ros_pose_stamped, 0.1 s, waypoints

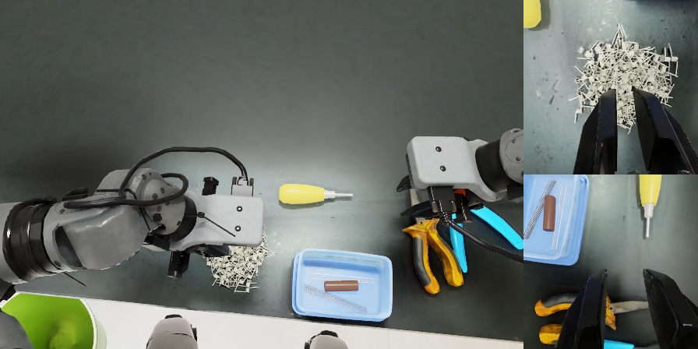R 276 -164 82, -9 57 -82, 99 15 -1, 26. L 216 42 39, -1 -43 -90, -100 2 1, 13. Camera 86 -12 633, 35 3 -94, 9 -100 0
right_pose: {position: {x: 0.2755, y: -0.1637, z: 0.0823}, orientation: {x: -0.624, y: -0.721, z: -0.194, w: 0.231}}
right_gripper: {position: 0.0262}
left_pose: {position: {x: 0.2159, y: 0.0420, z: 0.0388}, orientation: {x: 0.684, y: -0.695, z: 0.153, w: 0.161}}
left_gripper: {position: 0.0127}

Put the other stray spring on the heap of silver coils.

right_pose: {position: {x: 0.2758, y: -0.1637, z: 0.0825}, orientation: {x: -0.624, y: -0.721, z: -0.194, w: 0.230}}
right_gripper: {position: 0.0273}
left_pose: {position: {x: 0.2245, y: 0.0886, z: 0.0689}, orientation: {x: 0.684, y: -0.695, z: 0.151, w: 0.161}}
left_gripper: {position: 0.0228}
